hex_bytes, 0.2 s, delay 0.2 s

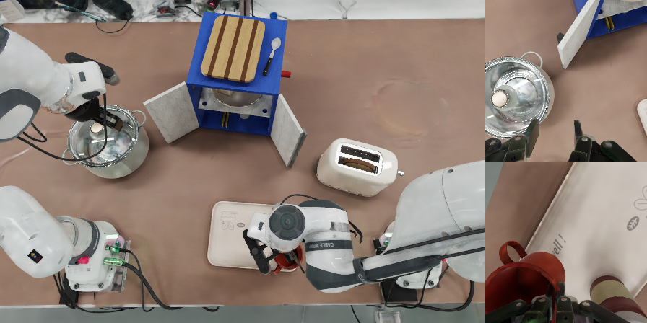R 113 920 74, 8 100 -2, -47 6 88, 4. L -342 664 351, 7 98 16, 92 0 -40, 40. Camera 1036, 0 94 35, 100 0 0

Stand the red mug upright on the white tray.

8127F888D800800800FF080080080080080080087B
